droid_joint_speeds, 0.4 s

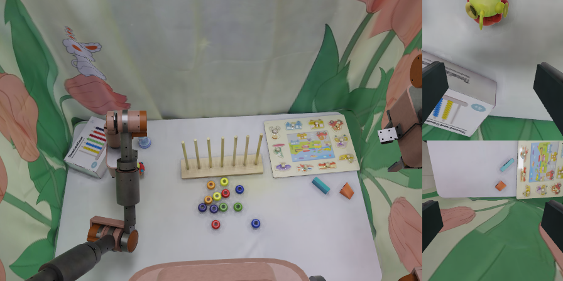R joints 75 100 -92 -94 13 -70 86, 347 -404 411, 3 4 -100, 100 -1 3, 78. L joints -123 -108 -83 97 -152 128 92, 488 291 113, 7 17 -98, -100 -2 -7, 66. Camera -8 -2 1171, 47 0 -88, -4 -100 -2

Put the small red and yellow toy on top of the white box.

[0.00, 0.00, 0.00, 0.00, 0.00, 0.00, 0.00, 0.00, -0.02, 0.01, 0.30, -0.54, -0.21, -0.21, -0.47, 0.18]
